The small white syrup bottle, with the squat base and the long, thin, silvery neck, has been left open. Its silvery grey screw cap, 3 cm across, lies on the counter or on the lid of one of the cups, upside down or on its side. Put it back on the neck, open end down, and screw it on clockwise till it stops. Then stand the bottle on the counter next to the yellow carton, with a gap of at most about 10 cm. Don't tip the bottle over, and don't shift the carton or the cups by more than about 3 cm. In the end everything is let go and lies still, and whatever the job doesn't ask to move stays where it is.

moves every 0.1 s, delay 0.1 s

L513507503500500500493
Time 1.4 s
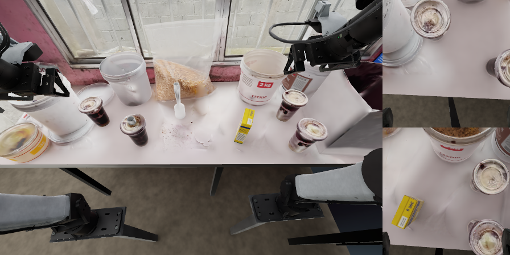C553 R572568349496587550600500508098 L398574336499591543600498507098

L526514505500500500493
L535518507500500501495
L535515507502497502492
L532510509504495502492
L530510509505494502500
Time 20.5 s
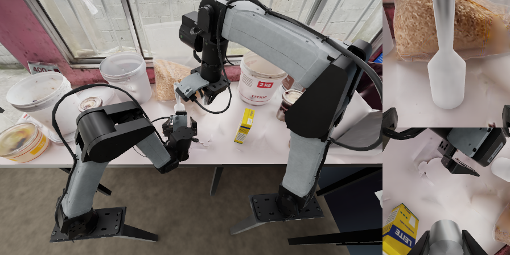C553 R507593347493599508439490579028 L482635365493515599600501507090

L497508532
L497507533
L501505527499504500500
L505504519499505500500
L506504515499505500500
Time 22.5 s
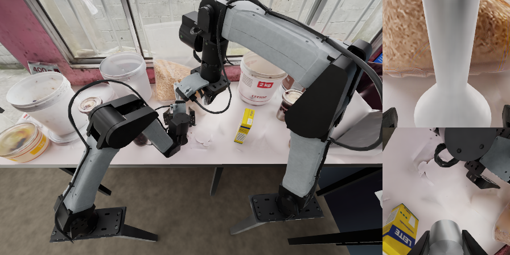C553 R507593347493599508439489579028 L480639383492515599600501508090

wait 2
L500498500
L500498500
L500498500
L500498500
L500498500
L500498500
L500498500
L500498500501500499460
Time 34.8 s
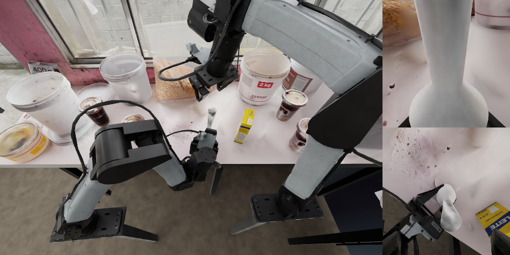C553 R508585346485597518581502558079 L514639343526520595596508472047

R499501503 L529480492503500491490
R499501503 L523484498503499489490
R499501503 L523487499503499488490
R499501502 L523490497503500489490
L523492496502501490490
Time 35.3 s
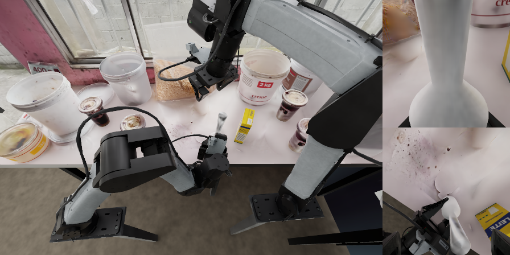C553 R508585346484597518581502559079 L518639340524519595596509474047

L523494495502503490490
L522496495501504491490
L522497494501505492490
L521499495500505492490
L520502495500506493490
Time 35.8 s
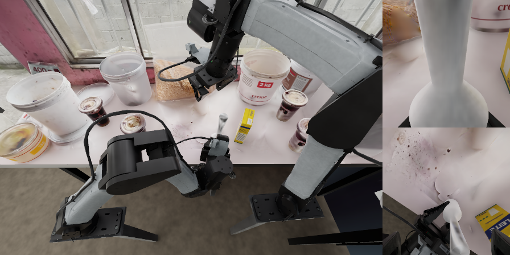C553 R508585346484597518581502559079 L520639340521516597597507478047

L520502496500506493490
L519502496500507494490
L519501496499507495490
L519501496499507496490
L519501496499507496490
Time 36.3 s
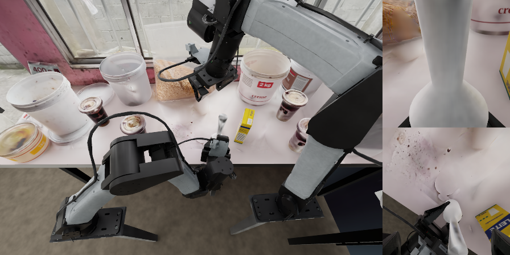C553 R508585346484597518581502559079 L520639340520515597598504479047

L519501496499507496490
L517501495499507497490
L513501496499506497490
L512501496499506498490
L511501496499505498490
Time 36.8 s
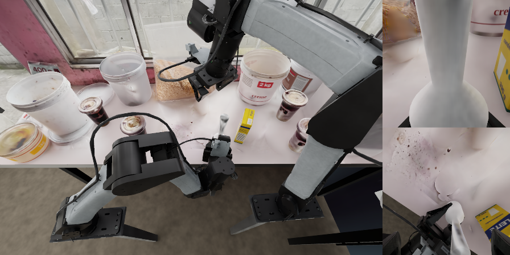C553 R508585346484597518581502559079 L522639340522514596597503477047

L508501497499504499490
L505501498
L502501499
hold
hold
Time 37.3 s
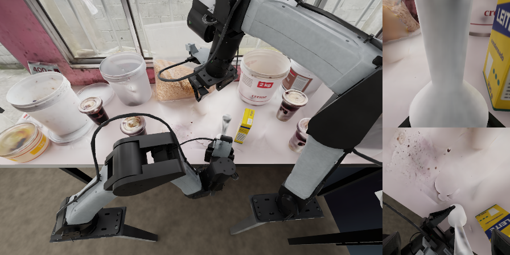C553 R508585346484597518581502559079 L525639339526515595596501473047

hold
hold
L499501500500500500536
L499501500500500500536
L499500500500500500531
L496490504502497497500
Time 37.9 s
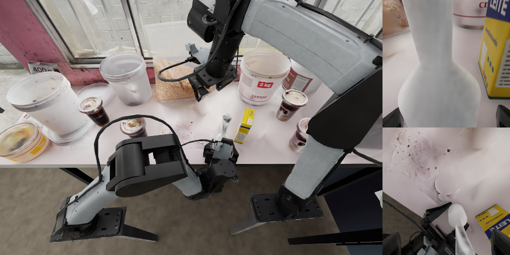C553 R508585346484597518581502559079 L526642338529517594596502470081

L495490505502497498500
L495490505502497498500
L496490505502497498500
L494485496502497498500
L492481486501498498500
L489468477501497498500
L489456470502497498500
L491438472502496495500
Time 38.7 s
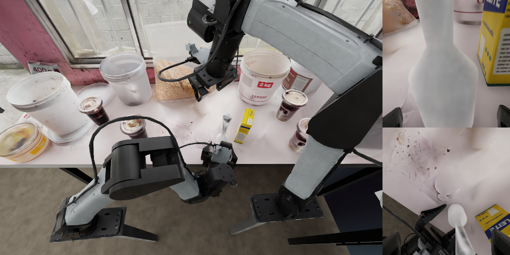C553 R508585346484597518581502559079 L524642333530519594595505469081

L490428477502495494500
L490445488502494494500
L490467497501494496500
L490489501501494499500
L490496502500495500500
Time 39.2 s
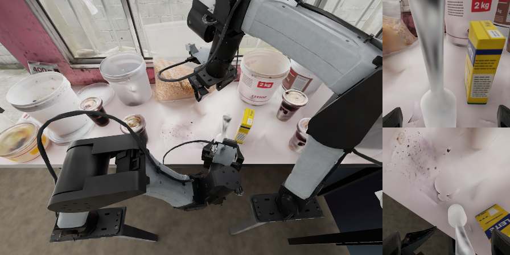C553 R508585346484597518581502559079 L524624325531516594595501468081

L492493502501495499500
L493492502501496498500
L494491502501496497500
L496491501501497497500
L498491501501498497500
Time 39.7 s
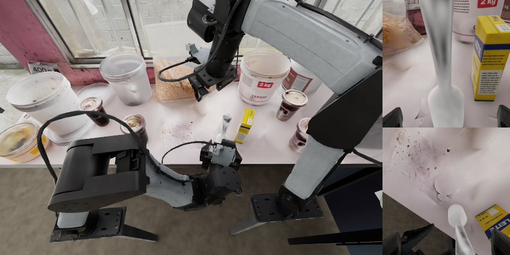C553 R508585346484597518581502559079 L522625325528516595596503472081

L500492500
L501495500
L501497499
L502498499
L502499499
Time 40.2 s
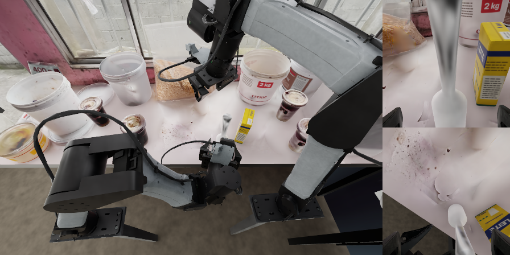C553 R508585346484597518581502559079 L521623325526515595596501473082

L502499499
L502499499
hold
hold
hold
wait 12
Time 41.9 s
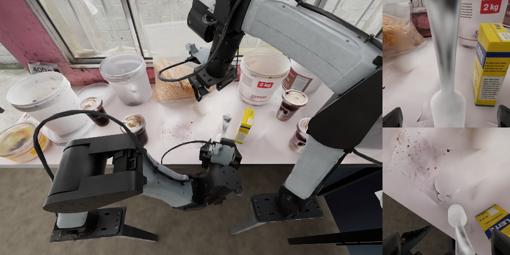C553 R508585346484597518581502559079 L521623325527515595596501473082

done
